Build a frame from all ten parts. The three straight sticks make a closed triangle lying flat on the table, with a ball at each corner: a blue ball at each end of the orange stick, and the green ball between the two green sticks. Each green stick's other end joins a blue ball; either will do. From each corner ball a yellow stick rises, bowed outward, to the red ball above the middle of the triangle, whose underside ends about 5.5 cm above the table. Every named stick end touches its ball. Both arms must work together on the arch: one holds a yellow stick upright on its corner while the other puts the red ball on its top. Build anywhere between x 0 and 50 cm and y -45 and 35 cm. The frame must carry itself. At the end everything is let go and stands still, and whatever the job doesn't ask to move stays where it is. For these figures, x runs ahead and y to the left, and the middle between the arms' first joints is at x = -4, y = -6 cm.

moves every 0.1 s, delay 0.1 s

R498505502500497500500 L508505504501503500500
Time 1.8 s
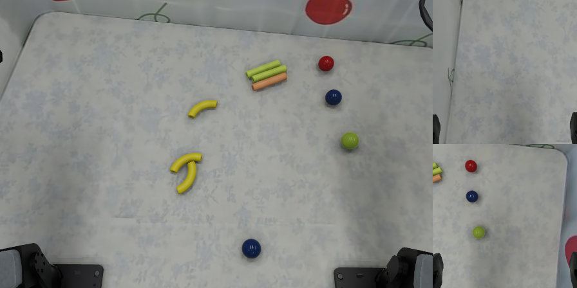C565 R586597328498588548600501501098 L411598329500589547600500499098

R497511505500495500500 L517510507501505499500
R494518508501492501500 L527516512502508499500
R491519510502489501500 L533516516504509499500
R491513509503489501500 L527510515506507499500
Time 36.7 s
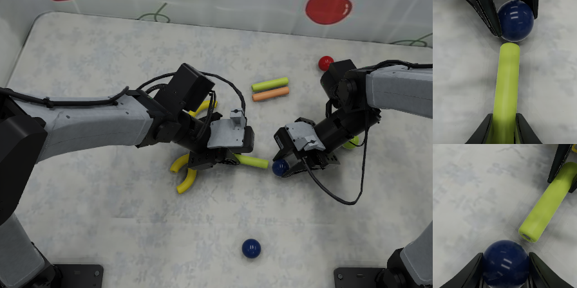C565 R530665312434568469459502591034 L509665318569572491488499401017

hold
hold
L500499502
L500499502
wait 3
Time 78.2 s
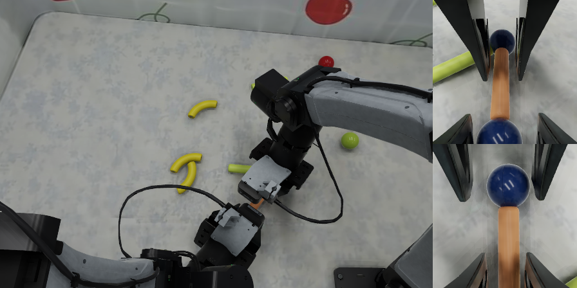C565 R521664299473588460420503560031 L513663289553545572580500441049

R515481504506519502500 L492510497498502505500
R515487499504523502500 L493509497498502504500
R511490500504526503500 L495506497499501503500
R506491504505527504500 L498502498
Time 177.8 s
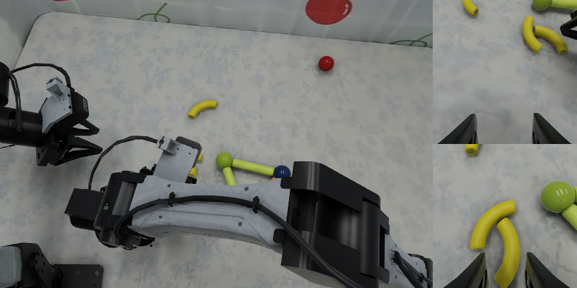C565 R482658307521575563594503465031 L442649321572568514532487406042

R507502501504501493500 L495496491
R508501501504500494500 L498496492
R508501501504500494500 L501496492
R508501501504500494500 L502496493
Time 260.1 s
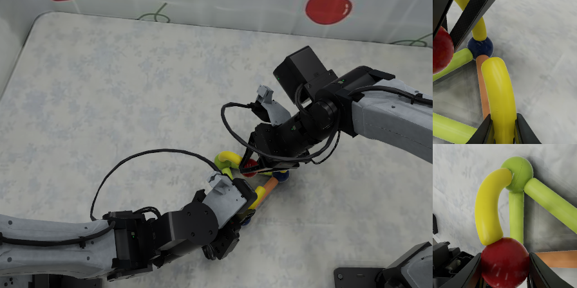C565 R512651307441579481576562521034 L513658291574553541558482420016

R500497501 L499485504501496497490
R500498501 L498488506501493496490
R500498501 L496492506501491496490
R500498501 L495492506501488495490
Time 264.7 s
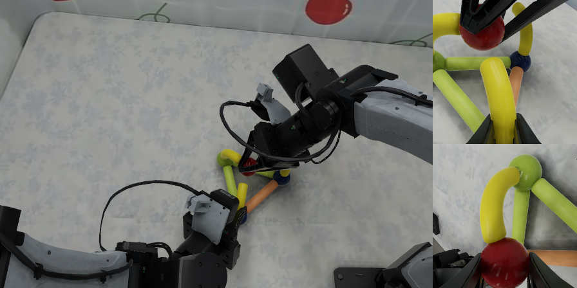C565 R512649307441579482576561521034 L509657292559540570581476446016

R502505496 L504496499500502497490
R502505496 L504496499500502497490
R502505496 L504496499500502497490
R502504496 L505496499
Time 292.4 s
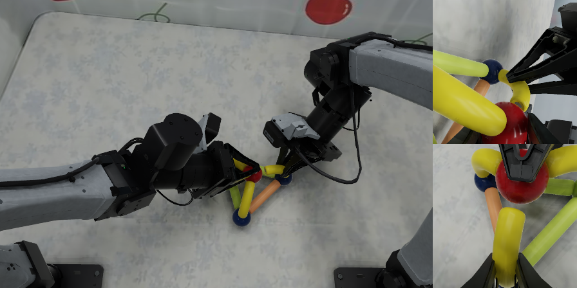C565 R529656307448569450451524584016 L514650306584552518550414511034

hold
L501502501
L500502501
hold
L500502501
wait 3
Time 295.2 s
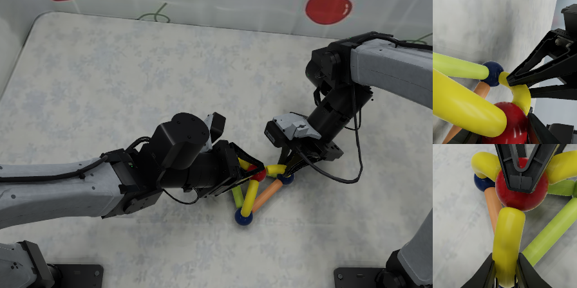C565 R529656308448570451452524584016 L516651307583552518551415511034

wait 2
R499501499 L499502499
R499503499 L499504499
R499504499 L499505499
R499505500 L499507499
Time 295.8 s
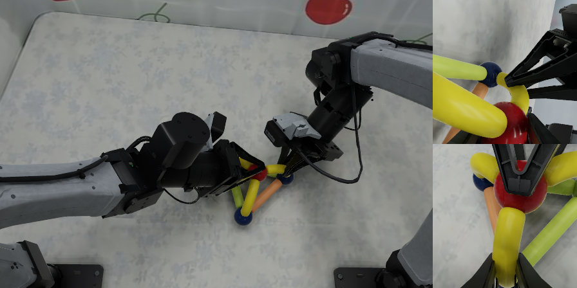C565 R529656307448570451452524584016 L516651306583552518551415511034

R499505500 L498506500
R499504501 L498505500
R499503501500500500521 L498505500500499499516
R498503501500500500521 L498504500500499499516
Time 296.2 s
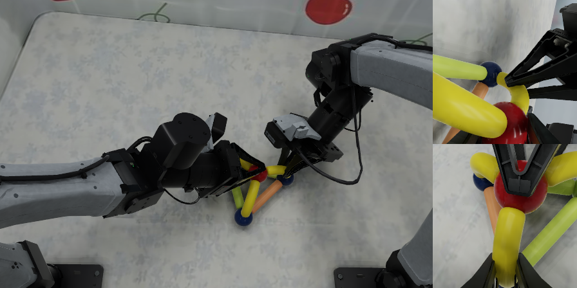C565 R529656307448570451452524584018 L516651306584552517551415511036

R499504501500500500516 L497505500500499500512
R504506502 L494509498
R505507502501499497500 L493511498498499503500
R505507502501499497500 L494510498498499503500
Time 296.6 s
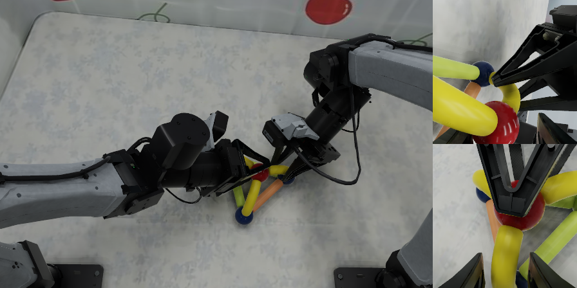C565 R528655307445567450451523584036 L517650307585549518548413510049

R505507502501499497500 L496507499
R505507502501499497500 L496507499
R504506501 L496506499
R503505500 L497506499
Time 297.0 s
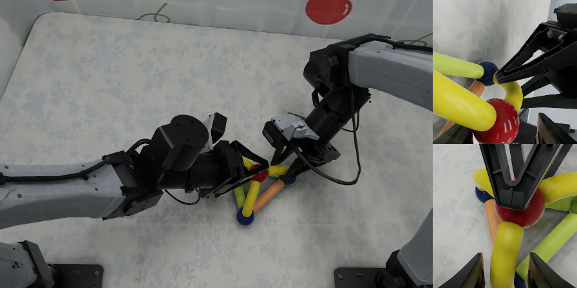C565 R528656307447569451451522584036 L517651306585550518548413511049

R504501501 L495503498
R504498502 L493502497
R507493506 L487498496
R510487509 L484491495
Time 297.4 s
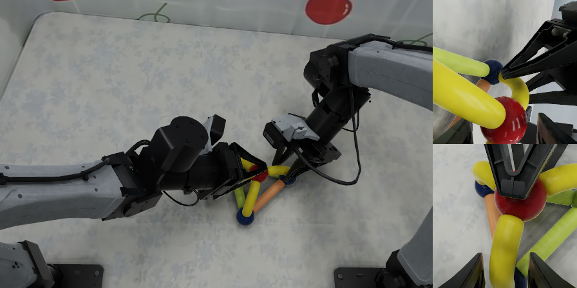C565 R529657308448570451451523584036 L516652306584551518550414512049

R514480512 L479483495
R516476512 L475478496
R518473511 L471479494
R519472510497499500500 L470482492
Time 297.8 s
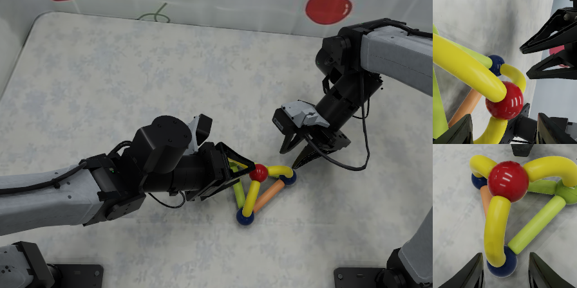C565 R534652314447571453452521585036 L508647305584550520549414513049

R519472508496499500500 L471485490500503502500
R518473506496498500500 L472488489500504502500
R515478503495498500500 L477492490499504502500
R512481500495498500500 L481495491499503502500
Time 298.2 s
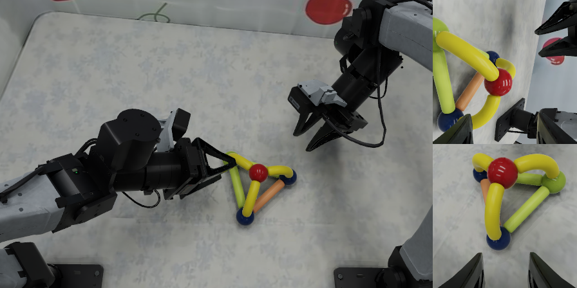C565 R539645319447571454452520586036 L500641304585549520548413512049

R508487496495498500500 L488499492499503502500
R505489493495499500500 L493501493500503502500
R503490490494499500500 L496500495500503502500
R502490491494499500500 L497499496
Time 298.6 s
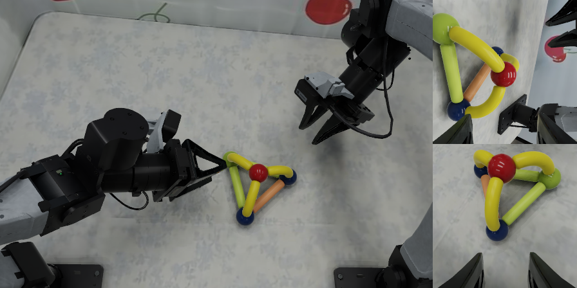C565 R540644321447571454451519585036 L498641303584551519549414513049

R502491491494500499500 L498497497
R502491492494500499500 L499496498
R502491491494500499500 L499495499
R502491490493500499500 L500495500
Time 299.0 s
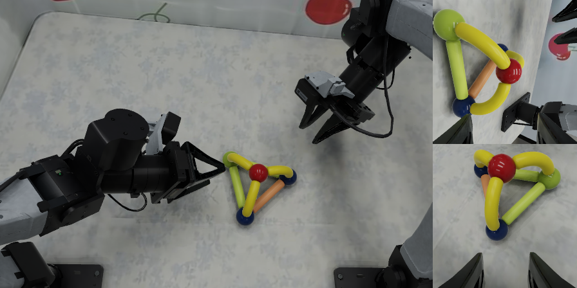C565 R540644321447572455451518585036 L497642302583552518551415512049

R502492488492500499500 L500496500
R502493487492500499500 L501497501
R502493486492500499500 L501497501
R502493486492500499500 L501497501
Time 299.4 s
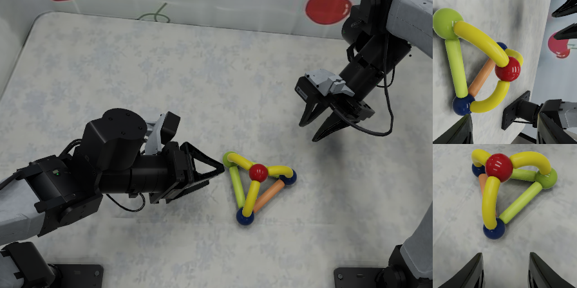C565 R540643322447572455451517585036 L497641301584552517551415511049

R502493486492500499500 L501497501
R502493486492500499500 L501497501
R502493486492500499500 L501497501
R502493486492500499500 L501497501
R502493486492500499500 L501498501
R502493486492500499500
R502493486492500499500
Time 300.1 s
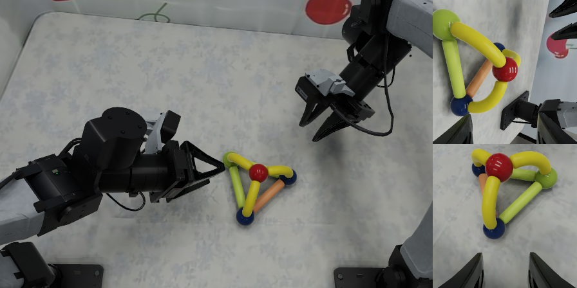C565 R540643322447572455451517585036 L497641302584552517550414511049

R502493486492500499500
R501493486492500499500
R501493486492500499500
R501493486492500499500
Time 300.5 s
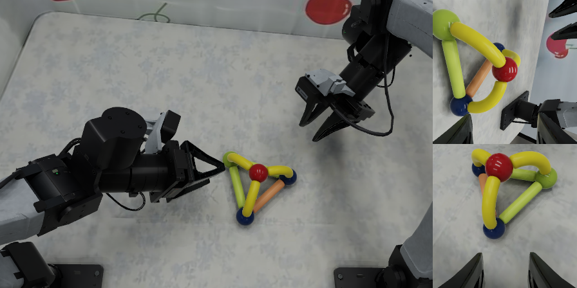C565 R540643322447572455451517585036 L497641302584552517550414511049

R501493486492500499500
R501492487492500499500
R501492487492500499500
R501492487492500499500
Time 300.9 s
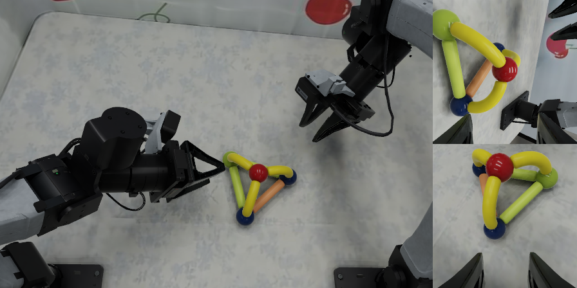C565 R540644322447572455451517585036 L497641302584552517550414511049

R501492487492500499500
R501492487492500499500
R502492487492500499500
R502492487492500499500
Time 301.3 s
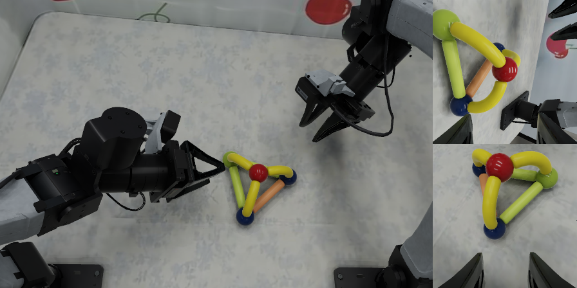C565 R540644322447572455451517585036 L497641302584552517550414511049

R502492487492500499500
R501492487492500499500
R502492487492500499500
R502492487492500499500
R502492487492500499500
R502492487492500499500
done
